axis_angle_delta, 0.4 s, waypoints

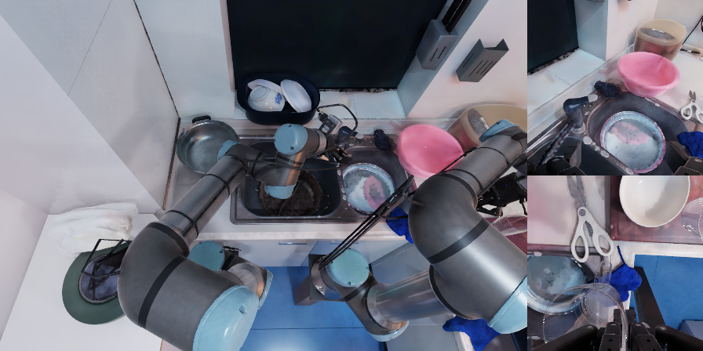R 209 -620 180, -3 35 -94, -100 -10 -1, 8. L 361 -197 261, 41 -61 -68, -78 -61 8, 88. Camera -168 42 1004, 48 1 -87, 4 -100 1

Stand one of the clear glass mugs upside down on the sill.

right position: 7.8 14.7 2.0; rotation: 0.48 -0.03 0.87 21.3; gripper: 0.0
left position: -0.2 -0.6 -0.2; rotation: -0.30 -0.47 -0.83 1.0
